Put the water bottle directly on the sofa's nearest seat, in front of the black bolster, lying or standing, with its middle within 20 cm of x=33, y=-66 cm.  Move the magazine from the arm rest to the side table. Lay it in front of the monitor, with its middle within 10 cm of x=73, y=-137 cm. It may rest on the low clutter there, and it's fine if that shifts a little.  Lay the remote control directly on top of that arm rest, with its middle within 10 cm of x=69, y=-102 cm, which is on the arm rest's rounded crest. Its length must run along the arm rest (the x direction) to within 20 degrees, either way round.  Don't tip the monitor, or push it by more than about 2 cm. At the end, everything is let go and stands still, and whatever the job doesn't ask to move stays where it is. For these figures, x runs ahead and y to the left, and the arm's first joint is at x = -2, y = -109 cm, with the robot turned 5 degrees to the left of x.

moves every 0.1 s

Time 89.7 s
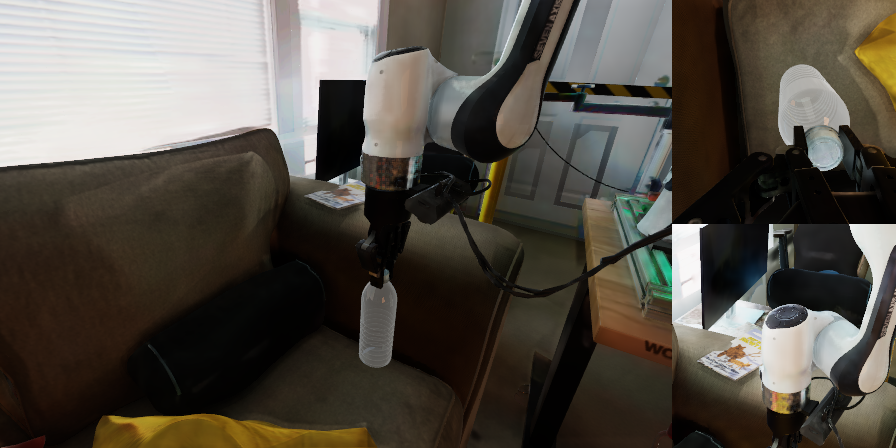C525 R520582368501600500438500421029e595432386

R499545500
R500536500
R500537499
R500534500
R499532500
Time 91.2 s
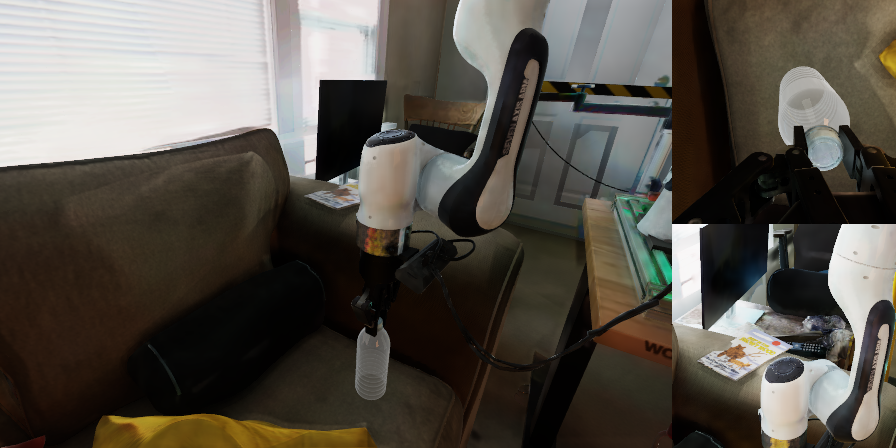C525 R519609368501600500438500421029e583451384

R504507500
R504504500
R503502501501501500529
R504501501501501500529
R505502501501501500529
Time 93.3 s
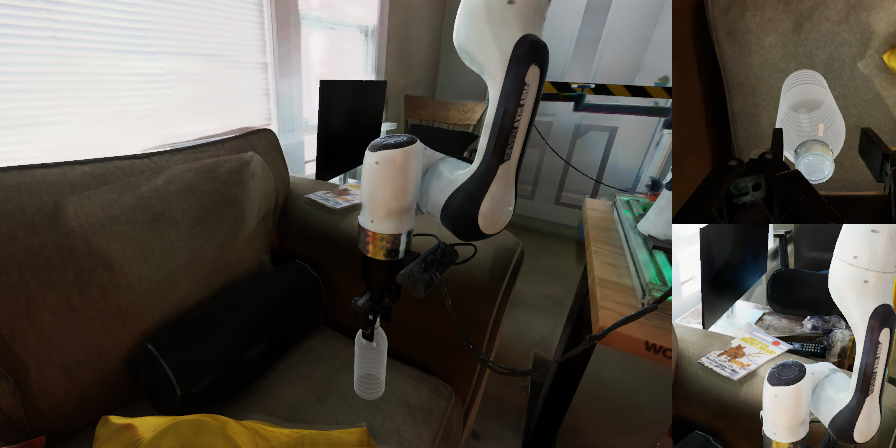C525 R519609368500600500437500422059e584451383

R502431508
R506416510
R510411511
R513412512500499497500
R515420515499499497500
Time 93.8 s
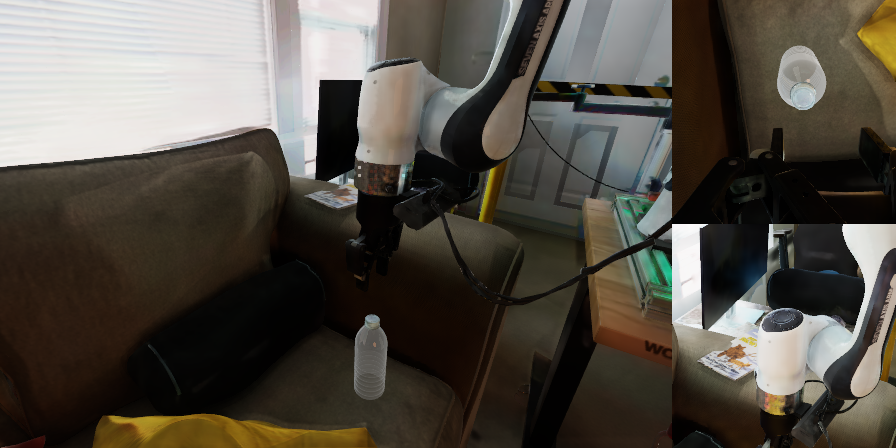C525 R516583372498600500436499423059e594433387

R515427519
R515438527497499499500
R513446533497499500500
R513457537496499500500
R512465539495499500500
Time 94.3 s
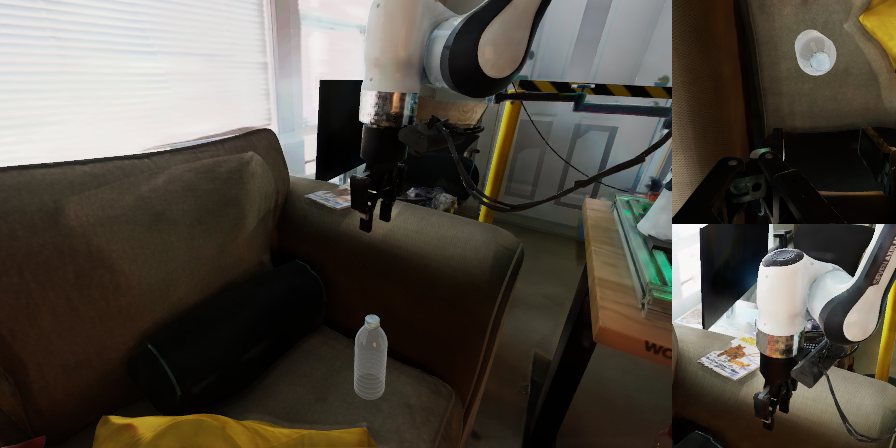C525 R518562384497600498435497424059e607420391

R510474531495499500500
R508480532495499501500
R507484533495499501500
R506486533495499501500
R505488537494499502500
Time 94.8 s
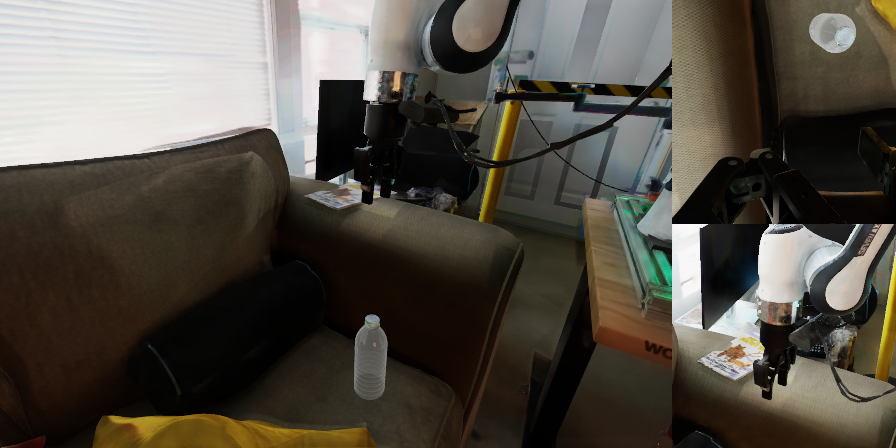C525 R519557400494600494435492425059e613417397

R504489539494499502500
R503491541494499503500
R502492529495499502500
R500492528495499503500
R497492530494499503500
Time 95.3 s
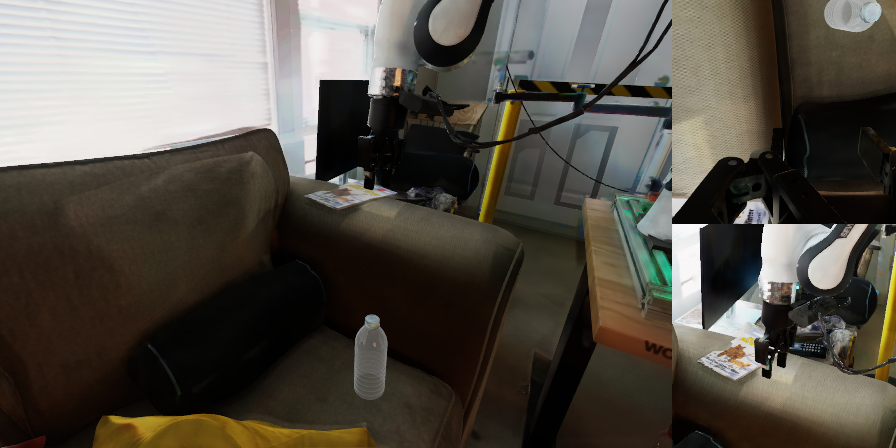C525 R522556415492599490434487426059e616417402

R496492536494499504500
R494493529494498503500
R493494531494498503500
R492495532493499503500
R491497537492499503500
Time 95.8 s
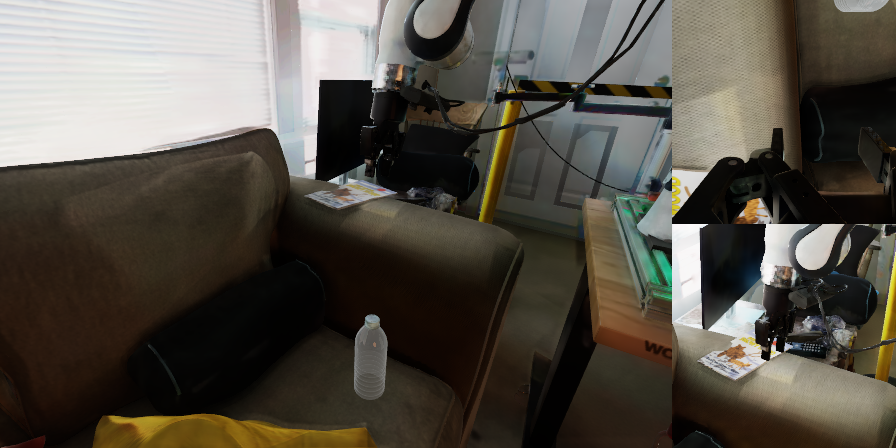C525 R523554430488598486434481428059e618417408

R490498529493499503500
R489499532493499503500
R488499533493499504500
R488498538492499504500
R489498530493498504500
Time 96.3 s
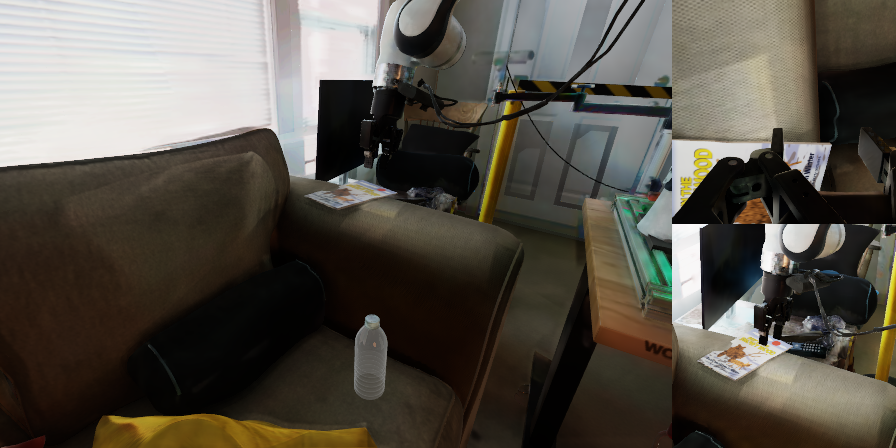C525 R523553443485597483433477429059e619419413

R489499532492499505500
R489500534491499506500
R489500538491499506500
R491501543490500508500
R492502545489500509500
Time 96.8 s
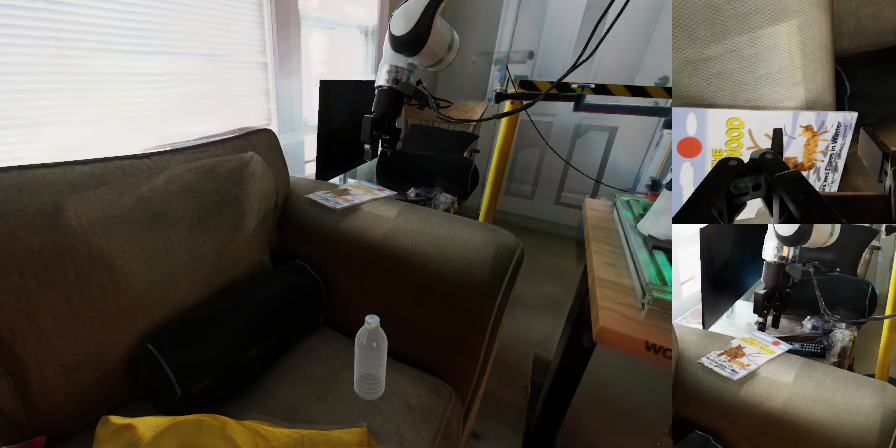C525 R525553457480595477433470432059e620423421

R492502541489500510500
R492503542488501511494
R492504542488502513494
R492504537489501513495
R494505538488502515495
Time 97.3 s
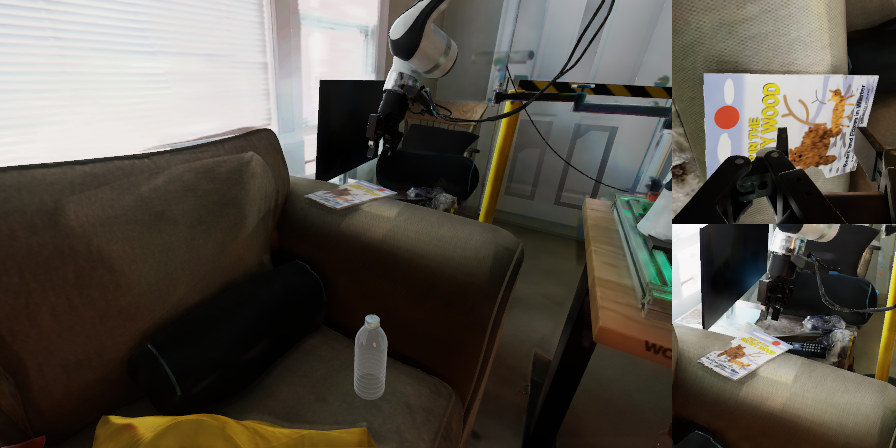C525 R528555475468589467435455440052e623430433

R495506539487502516495
R494504534488502515500
R496505537487503517494
R496506539486504519494
R495504533488503518500
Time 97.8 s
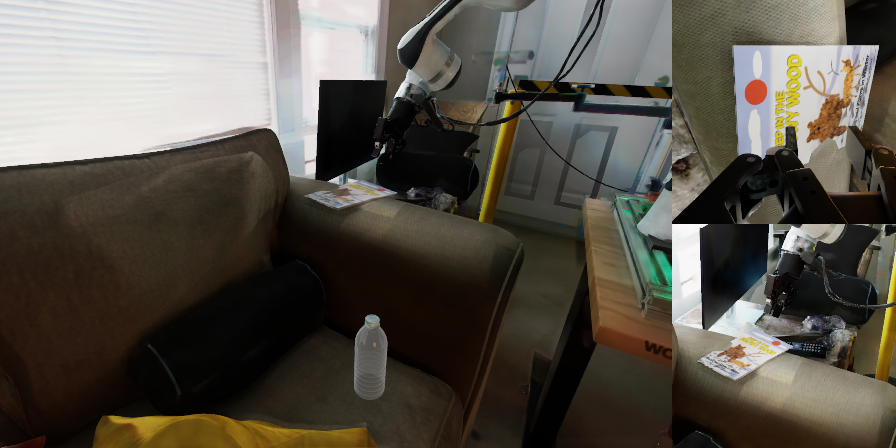C525 R532559488454578458439438451041e629439444

R497506537487504519495
R498507540486504521495
R495504534488503518500
R496509537488504521494
R495514538487505523494
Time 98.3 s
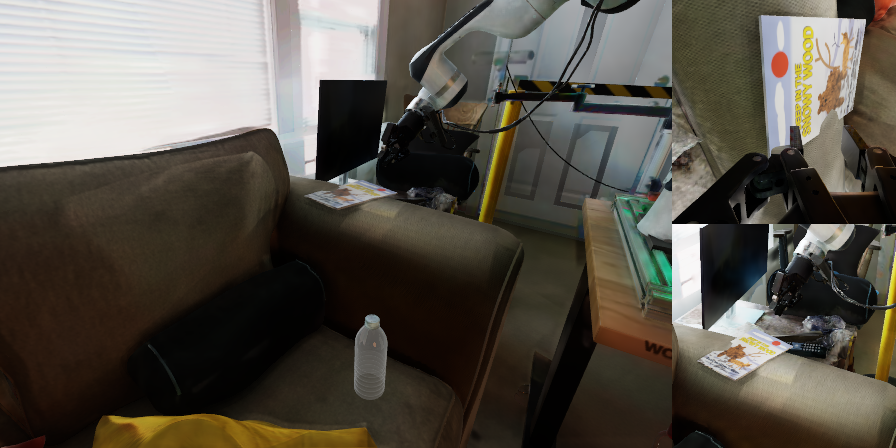C525 R535563499439562451449422464032e636453454

R492522535485505525500
R491527531486505524500
R490527526488505522500
R488524520491504519500
R487518516493503516500
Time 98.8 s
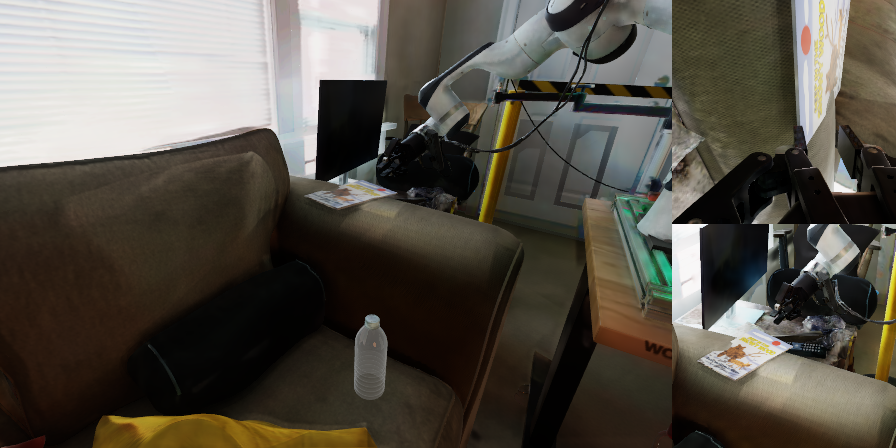C525 R536573505426540446465409480030e640475461

R487512514495502514500
R489508513496502512500
R491507512497502511500
R493506511497502510500
R493507509498502509500
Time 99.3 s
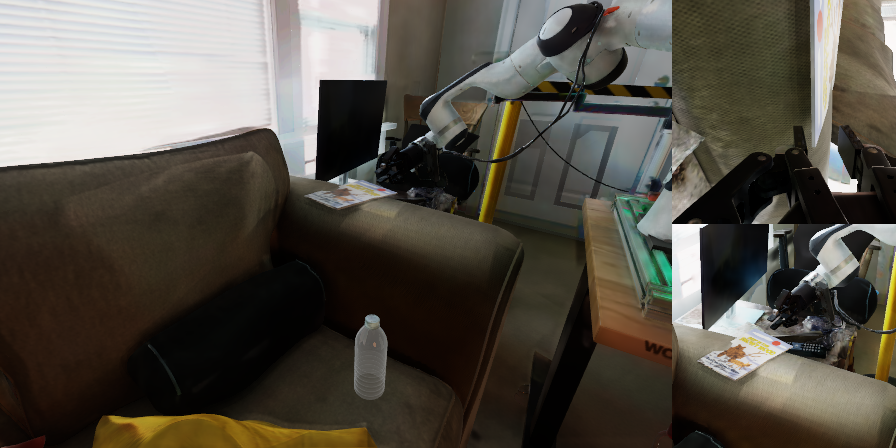C525 R534578507422530445473405486030e640488461

R493507508498502509500
R494507507498501508500
R494505507499501507500
R495502507500501506500
R495500507500501505500
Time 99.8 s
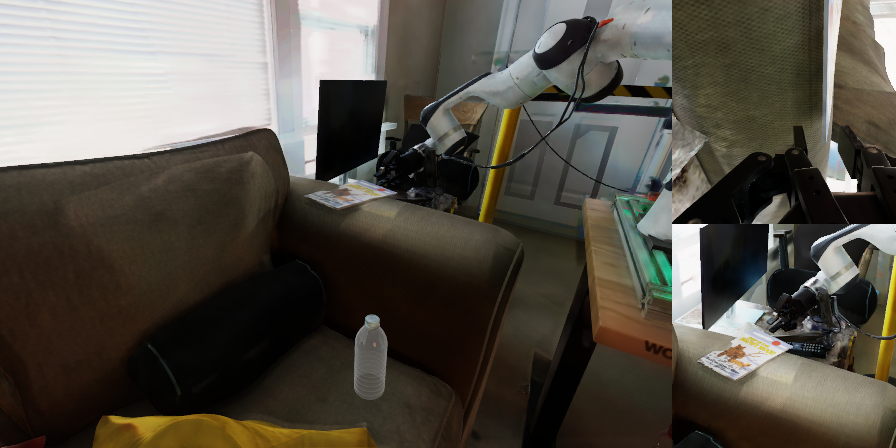C525 R533581508420526445477403488030e639495461

R496498506500501505500
R497498505500501504500
R497498504500501504500
R498499504501501503500
R499501503
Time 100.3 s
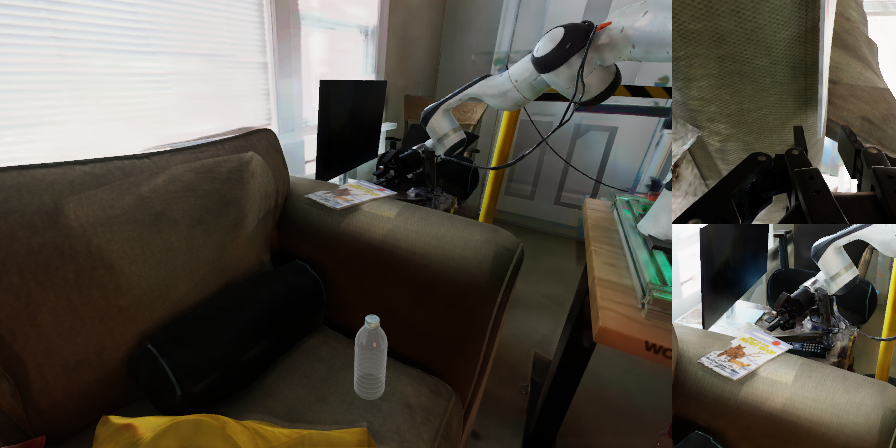C525 R532580509419523446479403489030e639497460

hold
hold
hold
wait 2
R496500495
R490500491
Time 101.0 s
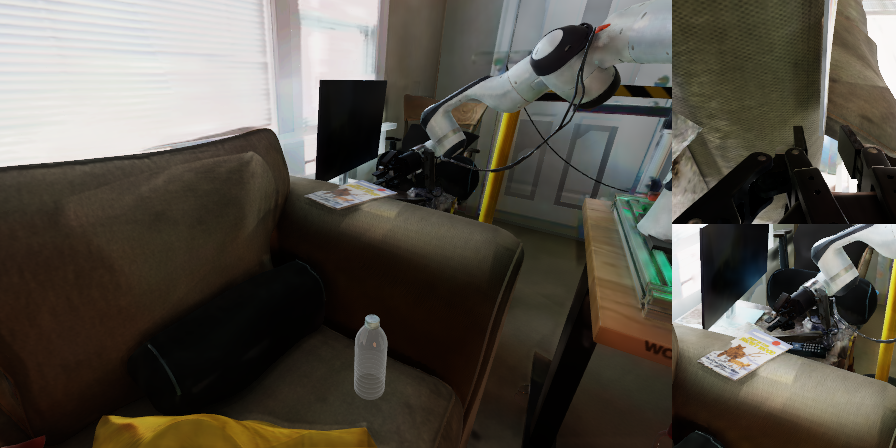C525 R532580509419523446481403488030e638498460

R485500488
R482501486
R481502486
R481502486
R482501486
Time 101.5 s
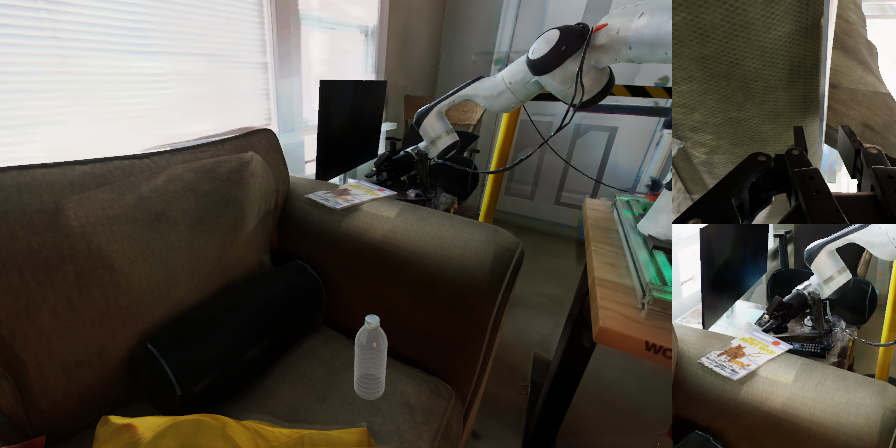C525 R525581505419522445481403488030e634498459

R482500487
R483498488e492488499
R485498489e492487500
R490499491
R494500493
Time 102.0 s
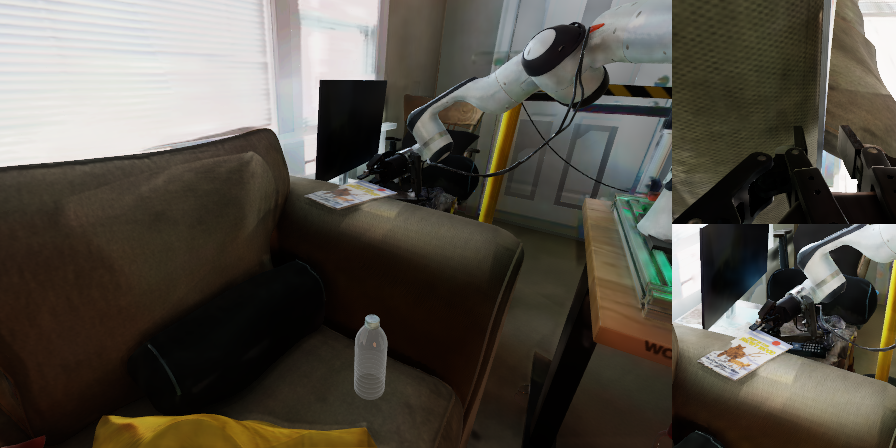C525 R519581501419521446483402489030e631498458

R499499496
R502499497
R503499498
R503499498
R502499497500500498471
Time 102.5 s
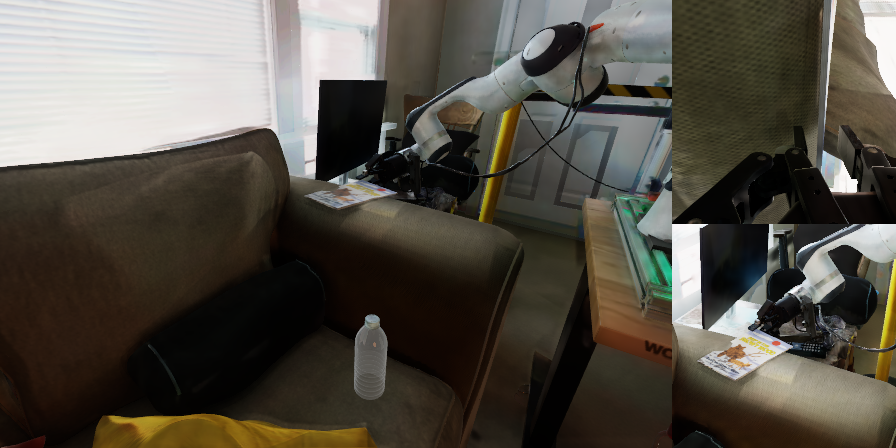C525 R518581501419521446482402488029e631497458

R502499497500500498471
R502499495500500498473
R502501493499500498484
R502503492499499498491
R503507492499499498493
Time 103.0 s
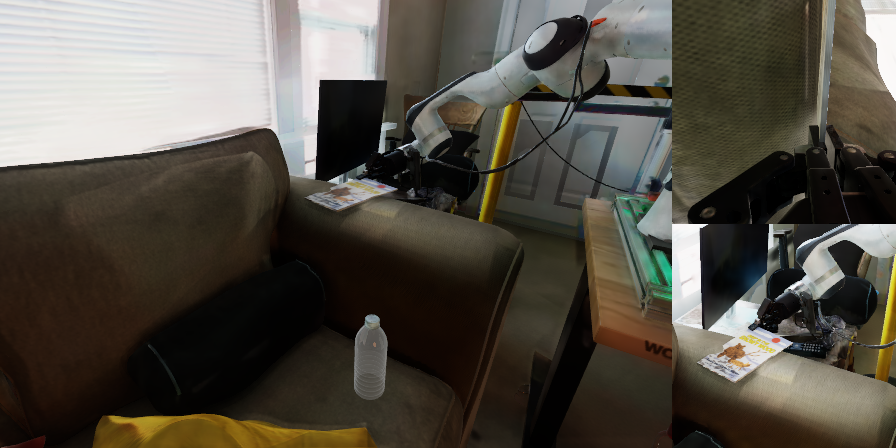C525 R518578502418522447481403488007e631494458

R503509493499499499494
R503509493499499499494
R502509494
R502508495
R501507496
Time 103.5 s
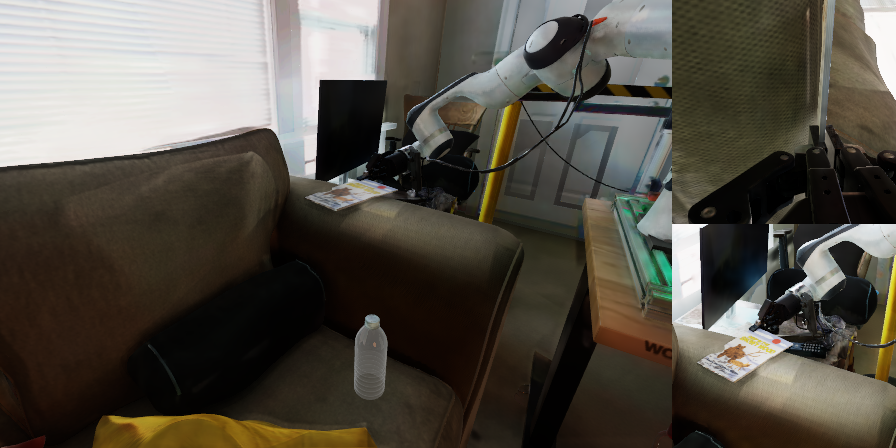C525 R518579501418522447481402489006e632494458

R501507496
R502495497500498501494
R503483498499498502494
R504472499498499504494
R505461500497499506494
R506454502496499507495
R507450504496499507500
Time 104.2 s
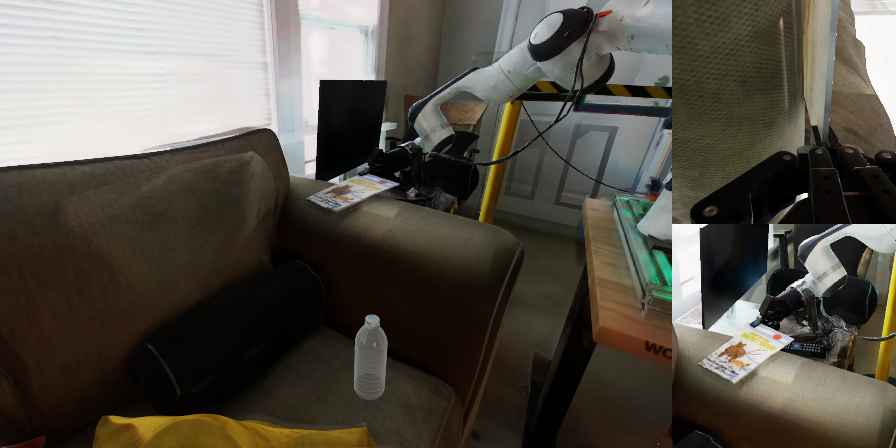C525 R519573500418519446483402491003e634490460

R505456505496500507500
R501462505497500507500
R498469505497500506498
R496473504497500506498
R495474505497501506498
